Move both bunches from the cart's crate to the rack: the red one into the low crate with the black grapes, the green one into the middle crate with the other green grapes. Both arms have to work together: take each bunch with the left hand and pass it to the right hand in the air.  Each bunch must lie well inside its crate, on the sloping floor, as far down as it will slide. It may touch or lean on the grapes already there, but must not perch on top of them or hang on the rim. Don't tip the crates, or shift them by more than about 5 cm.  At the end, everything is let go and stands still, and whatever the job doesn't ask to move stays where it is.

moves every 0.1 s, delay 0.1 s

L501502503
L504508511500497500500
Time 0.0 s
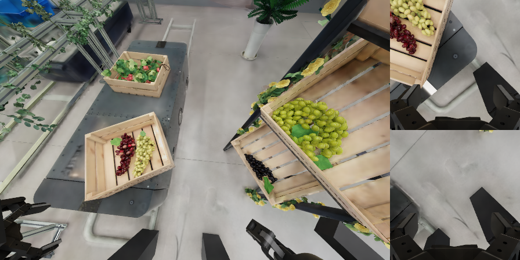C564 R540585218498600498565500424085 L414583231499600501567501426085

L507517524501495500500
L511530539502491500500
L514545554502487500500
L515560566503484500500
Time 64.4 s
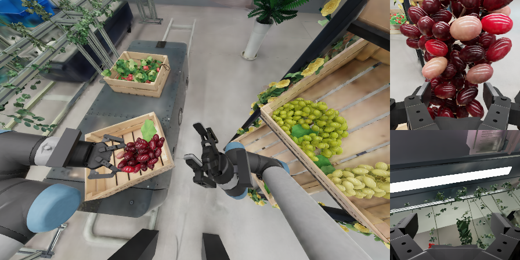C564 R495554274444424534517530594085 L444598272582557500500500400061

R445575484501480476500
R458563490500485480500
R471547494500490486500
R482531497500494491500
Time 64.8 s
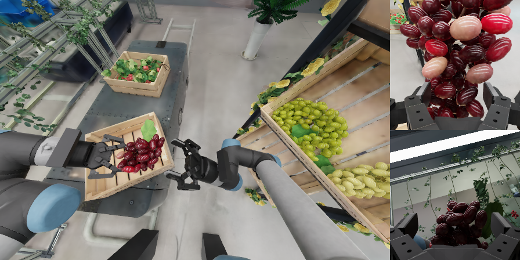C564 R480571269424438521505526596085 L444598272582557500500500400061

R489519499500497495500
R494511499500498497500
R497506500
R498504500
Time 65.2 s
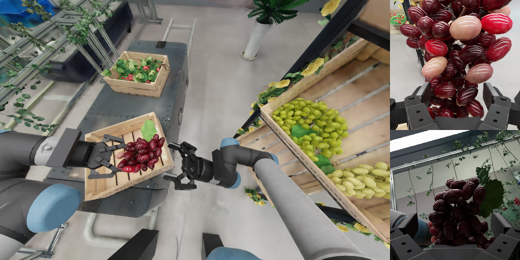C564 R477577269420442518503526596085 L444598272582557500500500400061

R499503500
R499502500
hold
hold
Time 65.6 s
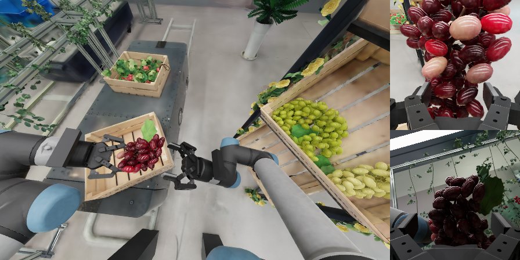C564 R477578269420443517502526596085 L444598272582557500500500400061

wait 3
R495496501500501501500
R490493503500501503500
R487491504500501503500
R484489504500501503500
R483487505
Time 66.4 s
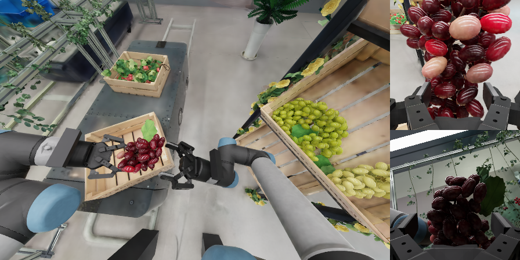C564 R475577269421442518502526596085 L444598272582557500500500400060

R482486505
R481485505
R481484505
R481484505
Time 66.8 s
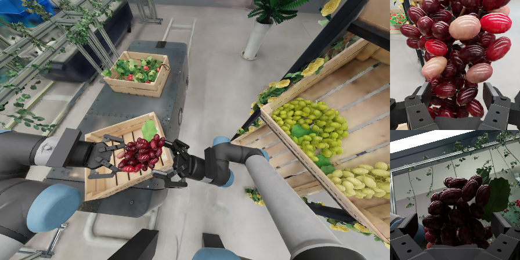C564 R470574271421441518502526596085 L444598272582557500500500400060

R483485504
R486487503
R489488502
R493491501500500500460
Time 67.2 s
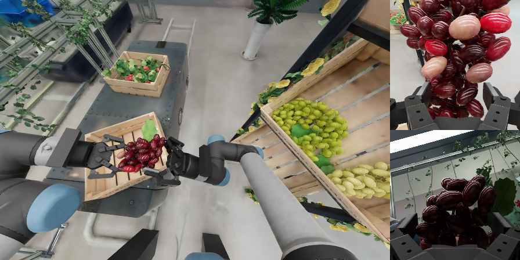C564 R466571272421441518502527596085 L444598272582557500500500400060

R496493501500500500460
R498494500500500500460
R499495500
R499495500500500500460
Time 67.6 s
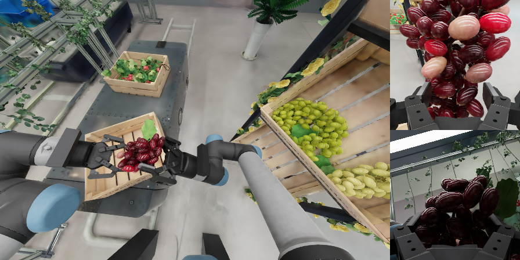C564 R465570272421441518502527596065 L444598272582557500500500400060

R500496500501500500460 L500500500500501500460
R500497500501500500460 L500500500500501500460
R500497499501500500460 L500500500499500500460
R501498500500500500460 L500501500499500500460
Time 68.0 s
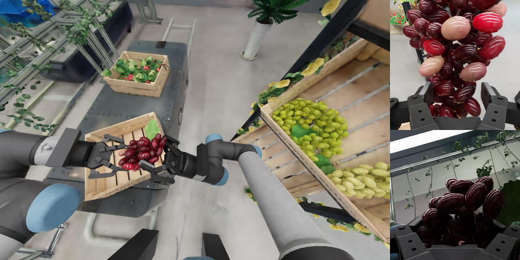C564 R465569272421441518502527596056 L444597272582557500499501400056

hold
hold
hold
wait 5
L500501500500500500529
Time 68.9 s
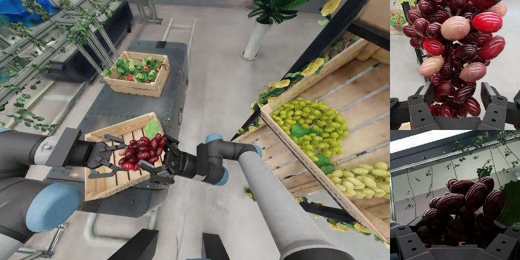C564 R465569272421441518502527596055 L445597272583556500499500400056

L500501500500500500529
L500501500500500500529
L499501500500500500529
L499501500500500500529
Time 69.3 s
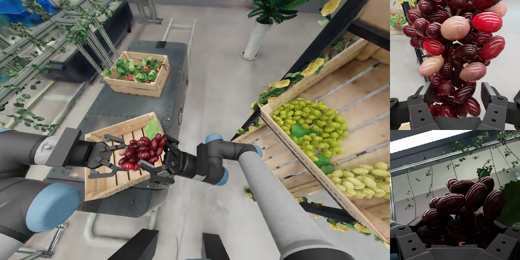C564 R465569272421441518502527596055 L445597272583556499499500400063

L499501500500500500515
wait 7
L496497500
L491493500
L486490500
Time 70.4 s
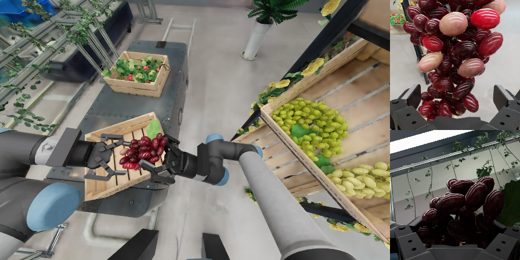C564 R465569272421441518502527596054 L444598272582557499499500400085

L483486500
L481483500
L480482500
L480481501
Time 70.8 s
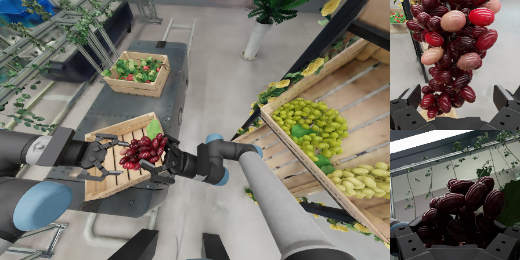C564 R465569272421441518502527596054 L440596272582557499499499400085

L480481501
L484484501
L489487501
L494490501
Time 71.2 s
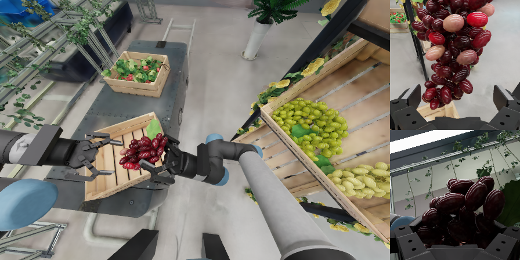C564 R465569272421441518502527596054 L435593272582557499499499400085

L497492501
L499493501
L500494501
L500496501
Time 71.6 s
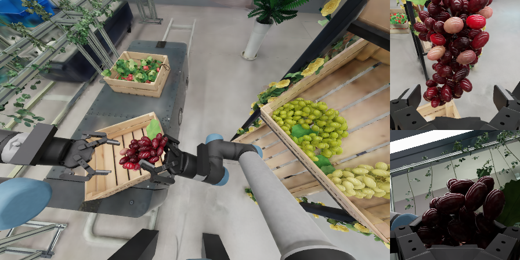C564 R465569272421441518502527596054 L434591272582557499499499400085

L500498500
hold
hold
hold
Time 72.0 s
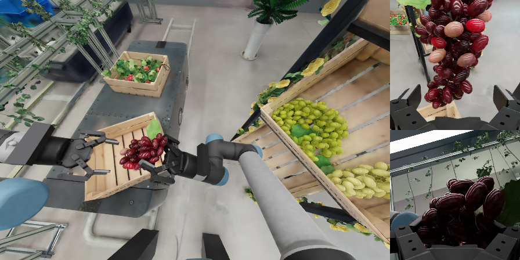C564 R465569272421441518502527596054 L434590272583556499499500400085

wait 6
R504499501499501502490
R517498507494503506490
R537496516488507512490
R564495528479512520490
R595498540471518528490
R626506550464524536490
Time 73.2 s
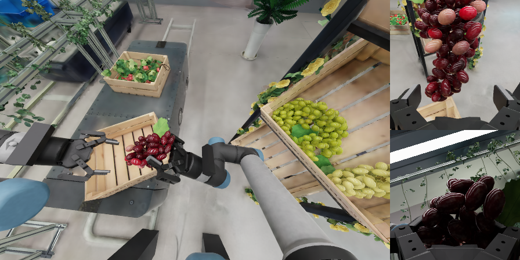C564 R472568275428436527504535593054 L434591272583556499499500400085

R607508541471521530490
R629521544467527535490
R598519531476521526490
R626535532470528531490
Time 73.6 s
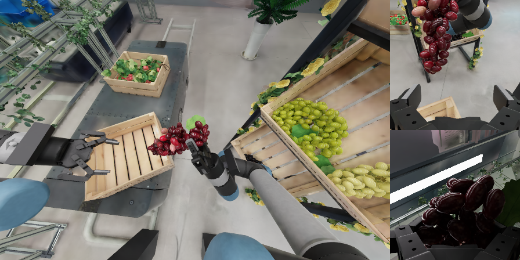C564 R499570285454431556507560580053 L434591272583556499499500400085

R598530523477522524490
R630550520471530530490
R602542512478524523490
R632564503471533530490
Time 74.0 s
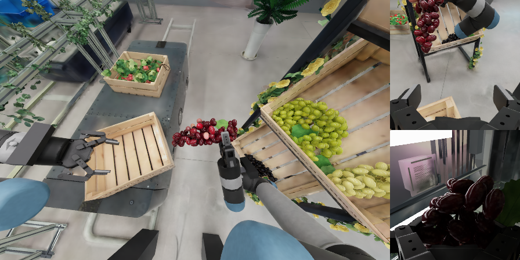C564 R525577292483438577506577563053 L434591272583556499499500400085

R602552499478526523490
R628575485471535528490
R598561484478528521490
R617582466472536526490
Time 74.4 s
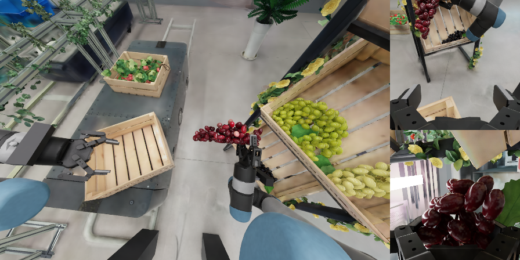C564 R553591292515456588501589545054 L434591272583556499499500400085

R589565469478528519490
R602583450473534523490
R576564458479526517490
R583578439475532520490
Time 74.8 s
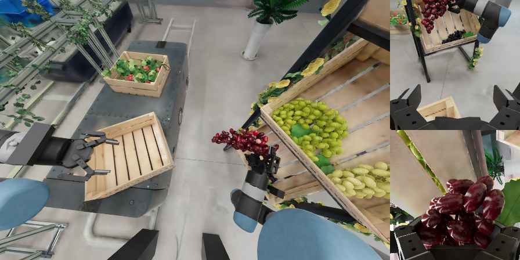C564 R577608285544479587492596526054 L434591272583556499499500400085

R582584424472534521490
R564569435477528517490
R558568428477528516490
R546559432480525514490
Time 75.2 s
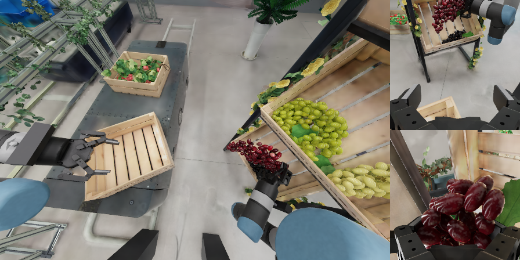C564 R595626270566505575481598509054 L434591272583556499499500400085

R535547442483520511490
R524533458488514508490
R515520473493509505490
R508511485496505502490
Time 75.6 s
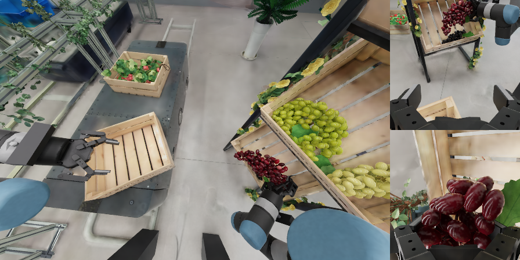C564 R604638256576522561473596499054 L434591272583556499499500400085

R505505492498503501490
R503503496
R502501497
R502501498
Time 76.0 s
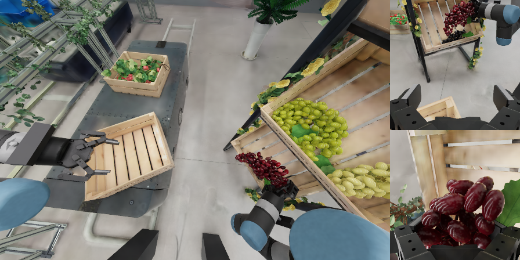C564 R605640254578524558472596498054 L434591272583556499499500400085

hold
hold
hold
hold
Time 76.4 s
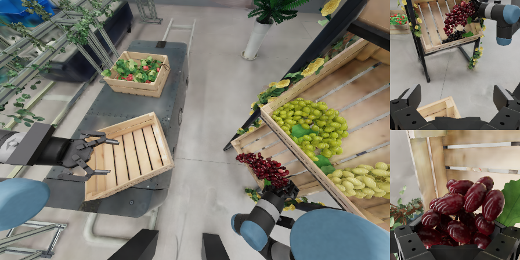C564 R606640253578525557471596498054 L434591272583556499499500400085

hold
R502503505499500500490
R506506508
R509510512497501500490
R511512515496501499490
R512513516496501499490
R512513517496501499490
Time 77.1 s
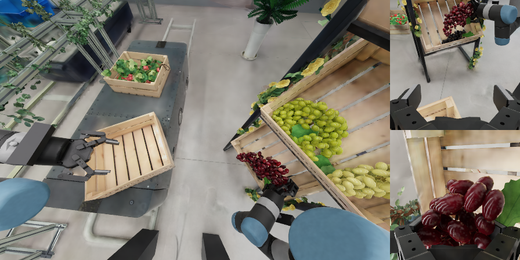C564 R608643255579526556471596496054 L434591272583556499499500400085

R512513517496501499490
R510511515496501499490
R510511516496501499490
R510511516496501499490
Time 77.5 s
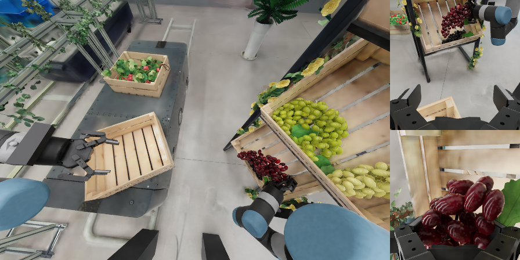C564 R611646259579528554472596493054 L434591272583556499499500400085

R511512517496501499490
R512512518496501499490
R512512519495501499490
R512512519495501499490
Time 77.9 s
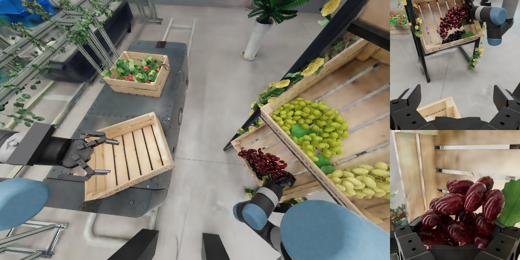C564 R614649262580529552472595490053 L434591272583556499499500400085

R512512519495501499490
R511512519495501499490
R511512519495501499490
R511512520495502499490
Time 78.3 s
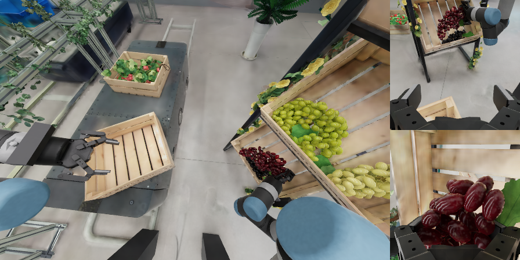C564 R617652266581531550472595486053 L434591272583556499499500400085

R511512520495502499490
R511512520495502499490
R511512520495501499490
R509510519495501499490
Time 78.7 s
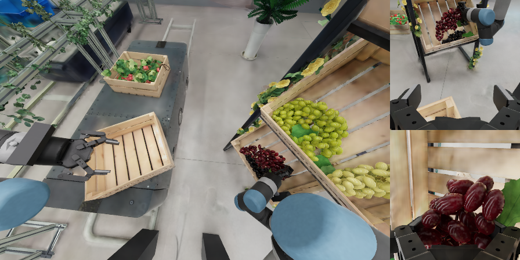C564 R620655270582532547473595482053 L434591272583556499499500400085

R509510519495501499490
R509509520495501499490
R509509520495501499490
R509510521495501499490
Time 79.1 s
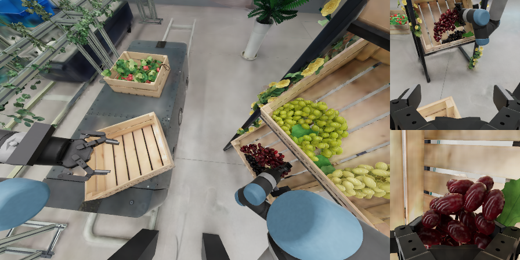C564 R623658274583534545473594479053 L434591272583556499499500400085

R509510521494501499490
R509510522494501498490
R507508518495501499490
R507507518495501499490
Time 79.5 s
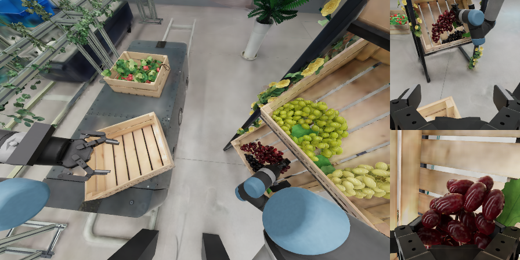C564 R625660279583536542473593474053 L434591272583556499499500400085

R507507519495501499490
R508507520495501499490
R508508522494501498490
R508508523494501498490
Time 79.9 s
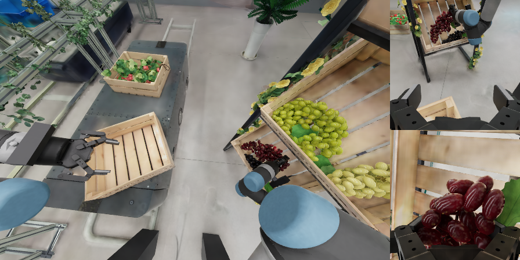C564 R627662282584537539474592471053 L434591272583556499499500400085

R507507521494501498490
R507507522494501498490
R507507522494501498490
R507507523494501498490
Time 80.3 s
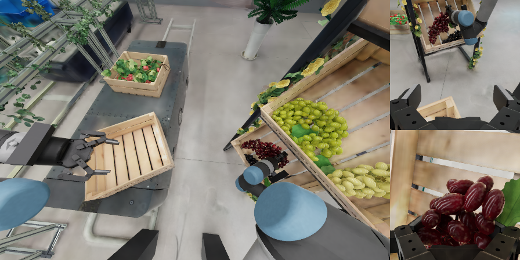C564 R630664287585538537474591466053 L434591272583556499499500400085

R507507524493501498490
R507506524493501499490
R505505521494501499490
R506507517496500499490
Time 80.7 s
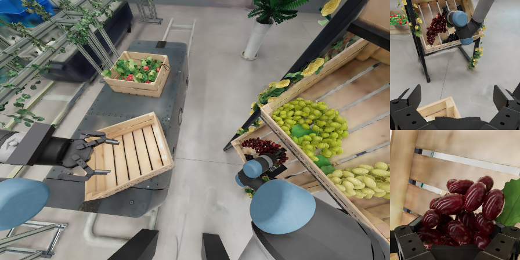C564 R632666292586539533475589461053 L434591272583556499499500400085

R507509514
R506509510
R505508508
R504506506500500500532
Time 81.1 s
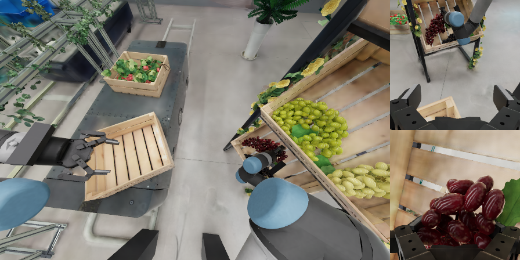C564 R633668295586539532475588459053 L434591272583556499499500400085

R503503504500500500532
R502502503500500500532
R501500502500500500532
R501500502501500500524
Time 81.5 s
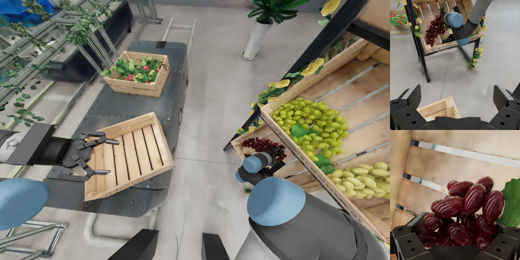C564 R634670296586539532475588459068 L434591272583556499499500400085

R500499502501500500510
hold
hold
hold
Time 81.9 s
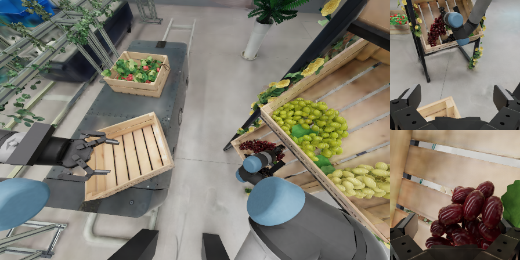C564 R634669296586539532475588459085 L434591272583556499499500400085

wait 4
R495498498
R489496496
R484494494
R481491493
R479488492
R479487492
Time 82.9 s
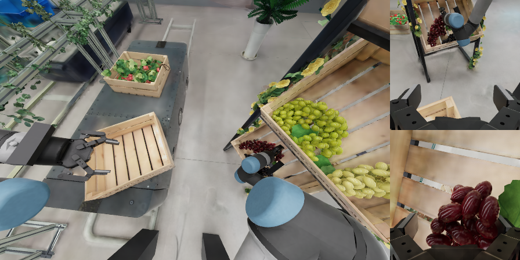C564 R631669295586539532475588459085 L434591272583556499499500400085

R478487492
R479487492
R482488493
R484486493
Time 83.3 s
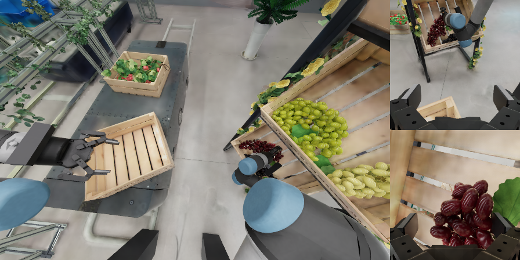C564 R626667293586539532475588459085 L434591272583556499499500400085

R485483493
R485480493
R485478493
R485477493
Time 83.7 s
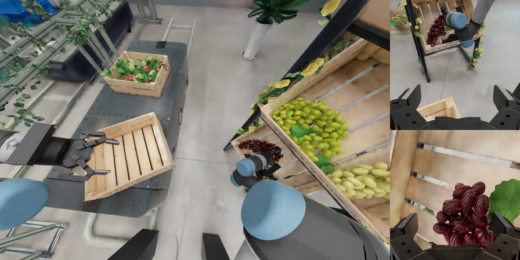C564 R623664292586539532475588459085 L434591272583556499499500400085

R485477493
R485477493
R487480493
R490484495
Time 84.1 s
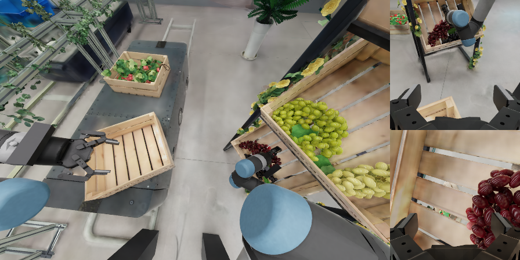C564 R619659290586539532475588460085 L434591272583556499499500400085

R494489497
R496493498
R498495499
R498496499
